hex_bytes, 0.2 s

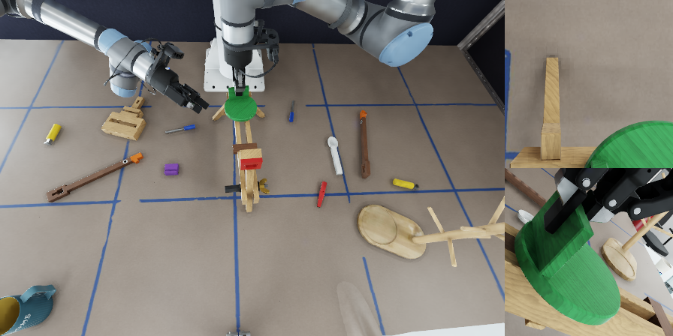R -125 532 444, 82 37 -43, -9 -65 -75, 83. L -18 500 492, 0 100 0, 11 0 -99, 11. Camera 703, 4 91 41, 100 -5 0

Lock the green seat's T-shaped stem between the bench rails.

8008008008008008000DF80F8008017FB81083BFFF
